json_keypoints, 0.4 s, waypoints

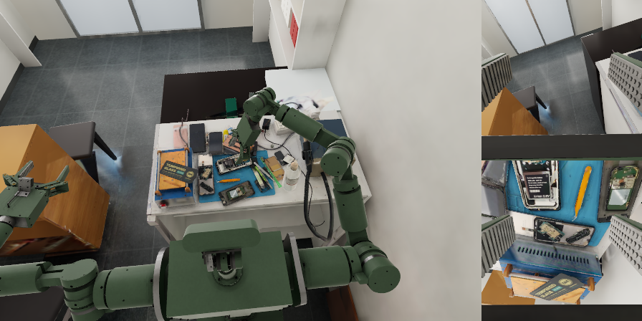R 504 -47 165, -4 36 -93, -97 -22 -4, 84. L 340 511 444, 94 1 -35, -10 -95 -29, 85. Camera -123 -32 1125, 53 -4 -85, -9 -100 -1
{"right": {"points": [509.0, -90.7, 276.7, 555.4, -36.1, 167.2, 453.5, -58.8, 162.5]}, "left": {"points": [227.3, 510.1, 486.4, 334.3, 461.1, 428.9, 344.7, 561.3, 459.0]}}

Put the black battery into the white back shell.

{"done": true}
